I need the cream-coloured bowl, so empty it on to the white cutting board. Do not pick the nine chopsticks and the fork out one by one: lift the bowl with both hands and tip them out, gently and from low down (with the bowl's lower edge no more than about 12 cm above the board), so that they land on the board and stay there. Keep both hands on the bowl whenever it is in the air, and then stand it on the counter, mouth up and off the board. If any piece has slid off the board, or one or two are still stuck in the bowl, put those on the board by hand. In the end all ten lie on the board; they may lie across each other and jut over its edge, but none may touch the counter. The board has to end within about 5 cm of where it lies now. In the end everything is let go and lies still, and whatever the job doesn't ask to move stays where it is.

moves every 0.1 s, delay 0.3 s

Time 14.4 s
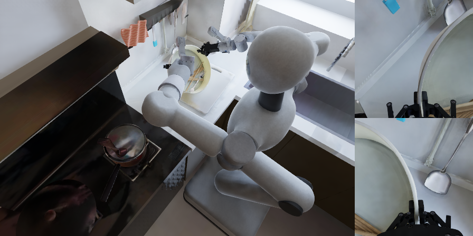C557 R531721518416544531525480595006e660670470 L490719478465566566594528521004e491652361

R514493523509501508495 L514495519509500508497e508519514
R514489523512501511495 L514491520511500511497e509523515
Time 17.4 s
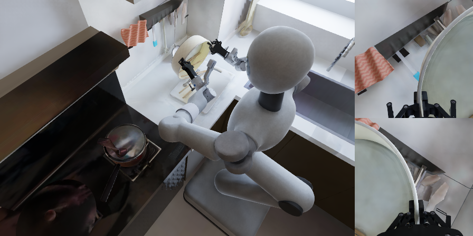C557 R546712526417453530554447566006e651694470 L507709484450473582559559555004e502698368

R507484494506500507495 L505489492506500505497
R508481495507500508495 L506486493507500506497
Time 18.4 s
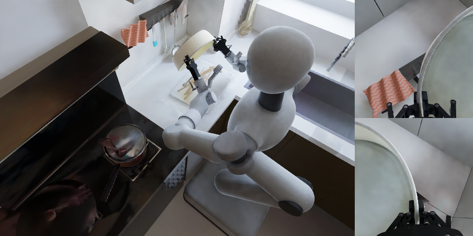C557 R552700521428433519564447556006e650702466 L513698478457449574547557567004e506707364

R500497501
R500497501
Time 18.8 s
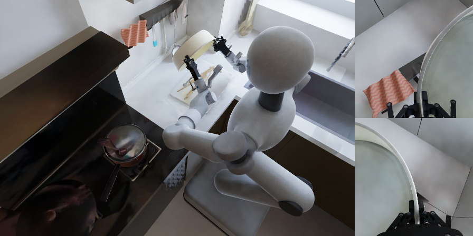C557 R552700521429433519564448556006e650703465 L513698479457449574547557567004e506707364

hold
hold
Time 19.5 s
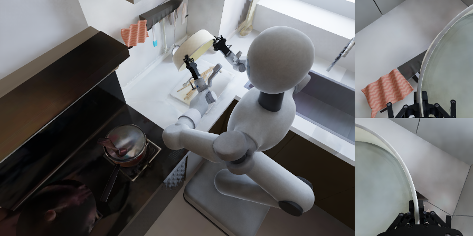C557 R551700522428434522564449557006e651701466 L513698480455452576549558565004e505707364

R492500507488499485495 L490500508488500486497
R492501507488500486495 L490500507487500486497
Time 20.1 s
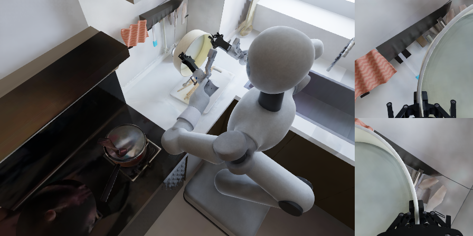C557 R546701527413465535549451572006e659680469 L506700485447489584565558549004e503707360

R488505489488500487495 L485502489488500487497
R487507483487500487495 L484503484487500487497
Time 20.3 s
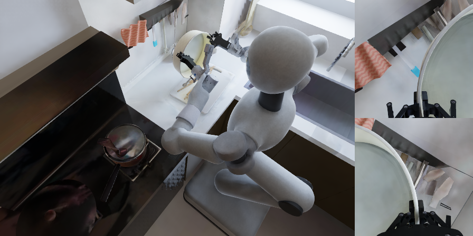C557 R543702527410478538544454577006e661674469 L504701486446503584571555544004e503707360

R486507480487500487495 L483503481487500487497
R485508476488499487495 L482505477488500488497
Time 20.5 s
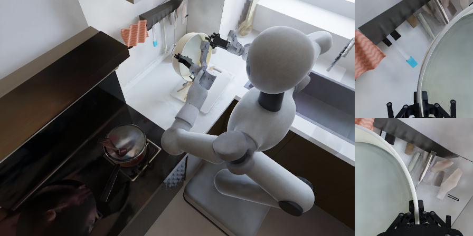C557 R541704526409490539539457581006e662669469 L501702484447516583576552538004e502706360

R485509473488499487495 L481506474488500488497e484489487
R485511470487500487495 L481508472488500488497e482486485
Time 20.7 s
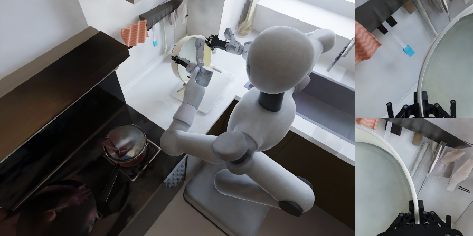C557 R538707522408504540536462585006e663665468 L498704481450530581582548533004e501706358

R484510469487500488495 L479506472488500489497
R489505481493500493495 L486501483493500494497
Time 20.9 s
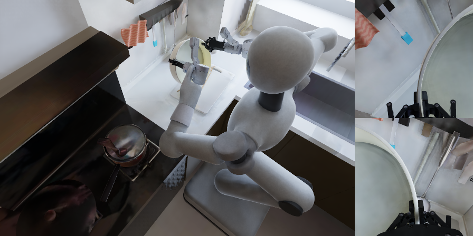C557 R535709517409516539532467589006e664663467 L495707476454543578586542528004e498705356

R490506481493500493495 L486504483494500494497
R489513475490500490495 L485511476490500490497e477472482
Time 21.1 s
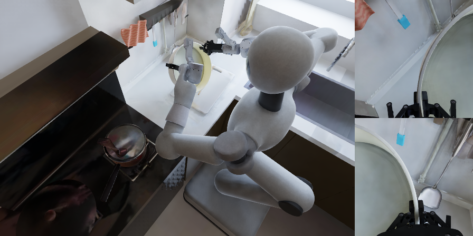C557 R532712511412529537530473592006e664663467 L492709470459554573590536524004e495703353

R489508479493499493495 L485506480492499494497e479471484
R488508479493500494495 L484505481493500496497
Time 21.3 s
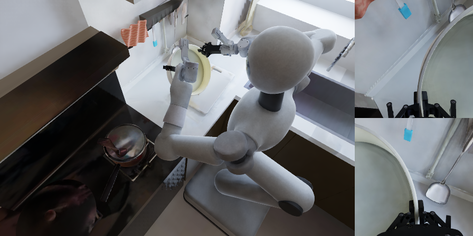C557 R530713507414536535528477593006e663665468 L490711466462560570592532522004e493701351

R489515474490501490495 L485514475490500492497
R489513476492500492495 L486513477491500493497e485474482
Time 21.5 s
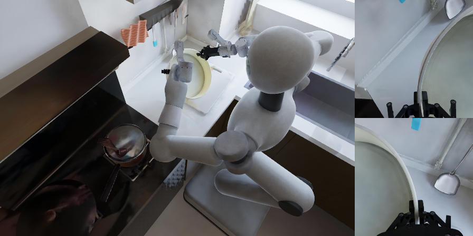C557 R528716502416544533527481594006e662668469 L487713462468568566595526519004e490697348

R488511477493499494495e482533505 L485511478492500494497e486472482
R488515473491500492495e476538505 L485516474491500493497
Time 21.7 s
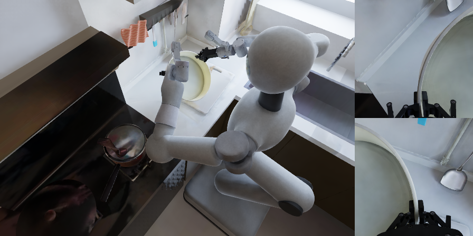C557 R526718497420551530527486595006e660672470 L485715458472573562596522517004e487692345

R489518473490500492495 L485517474491500493497
R488517473492500492495 L485517474491500493497e491472483
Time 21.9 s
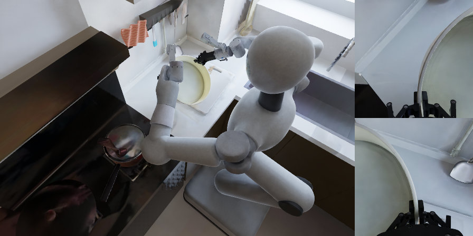C557 R524721493423557527526489596006e656678471 L483718453476578557597518516004e484687342

R488518471492500492495 L485518472491500493497e492469483
R487518469491500492495 L484518470491500493497
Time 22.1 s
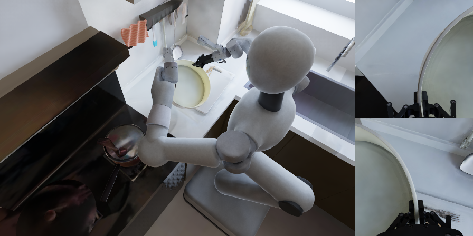C557 R523724487427564523526495596006e652685472 L481722448482583552598512514004e482683338

R487518469492500492495 L484519470491500493497
R486518469493500493495 L484519470492501494497e497477487
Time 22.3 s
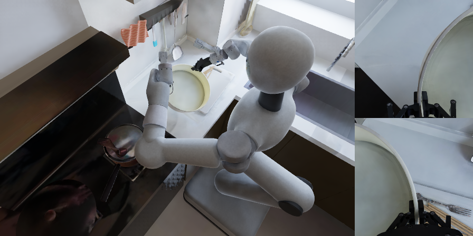C557 R521728481431569520526499596006e646691473 L479725443487587547599507513004e480678335

R487518468493500493495e470508504 L484519469492501494497
R492511481496500496495e483498505 L490512480495500497497
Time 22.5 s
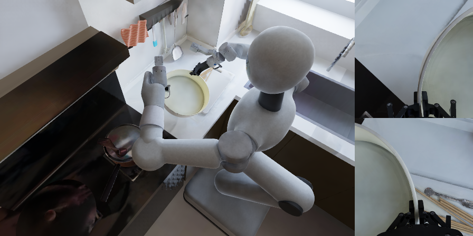C557 R519731475435575515527504596006e640696473 L476729437493591542599501513004e479673331

R492511483496500495495 L491513482495500497497
R491516477494500493495 L489518476493501495497e500485496
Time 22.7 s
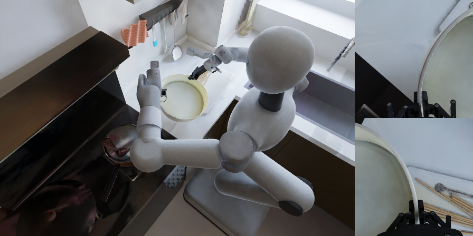C557 R517735469439579511528507596006e634699473 L474733431499593537599497512004e479669329

R487520470494500493495 L486522470492501494497e500484496
R492512482497500496495e483496504 L490512481495500497497
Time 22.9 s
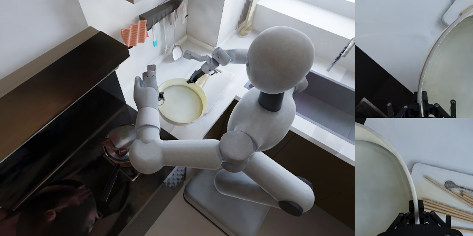C557 R515737465442581509528510595006e630699474 L472735427501594534599494512004e479667327

R491514483496500496495e483493504 L490515482495500497497
R490518481495500494495 L489520480494501495497
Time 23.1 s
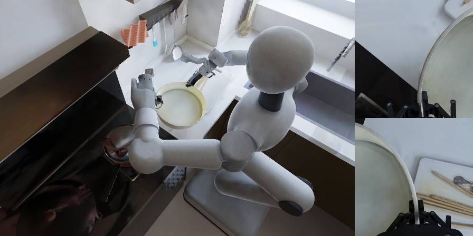C557 R513740460446584505529513595006e625701474 L470739422506595529599490511004e479665327

R489521478495500494495 L488524477494501495497e501487507
R492515484497500496495 L491517484496501497497e502484507
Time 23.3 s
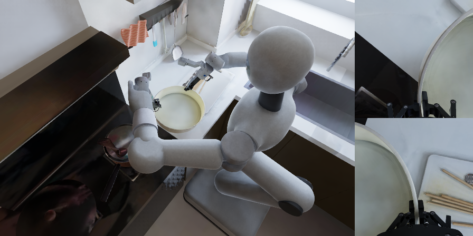C557 R512743455448586502530515594006e621701474 L468742418509596526599488512004e479664326

R495515490e491496502 L493515489497501500497
R496517495e496495503 L495517493
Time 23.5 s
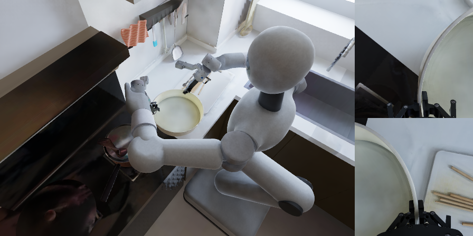C557 R510747451452588499531518593006e617701474 L466746415513596523598484512004e479663327

R498517497 L498518495
R499515497 L499515495e501497506
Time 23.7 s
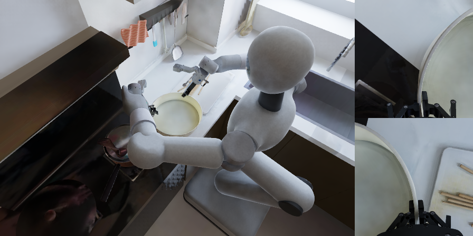C557 R508749448454589497532519593006e614702474 L464749412515597521598482512004e479660328

R500514496 L499513495e501494507
R500511496 L499510495
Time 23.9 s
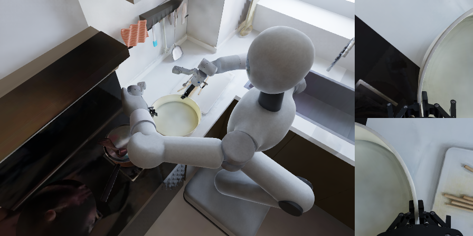C557 R507752448454589497531519593006e613701474 L463751411515597521598482512004e479660329

R500508498 L500507496
R501507499 L501507497
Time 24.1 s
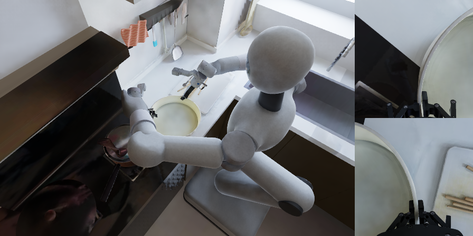C557 R507754447454589498531519593006e613702474 L463754411515597521598483512004e479660329

R501508499e499496502 L501508498e501496507
R502510499e500496502 L501509498e501495508
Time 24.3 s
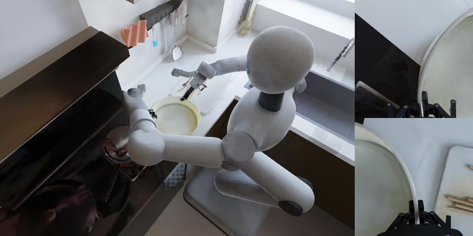C557 R507756447454589498531519593006e613702473 L463755410514597520598483512004e479660330

R501508500 L500507498
R501507500 L501506498
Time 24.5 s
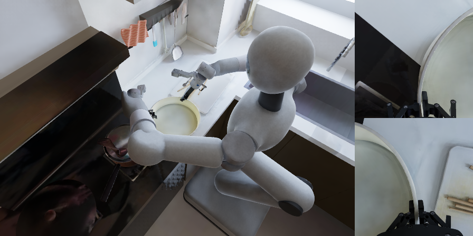C557 R507757447454589497531519593006e613702473 L463756410515597520598483512004e479659330

R502506500 L501505498
R502505499 L501504498
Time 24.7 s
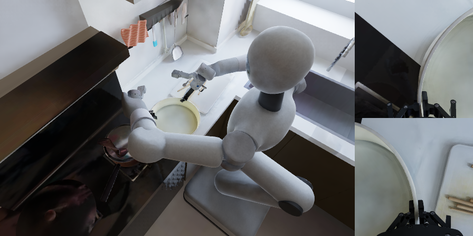C557 R507758446454589497531519593006e613702474 L463757410515597520598483512004e480659331

R502504500 L501503498
R502504499 L501503498
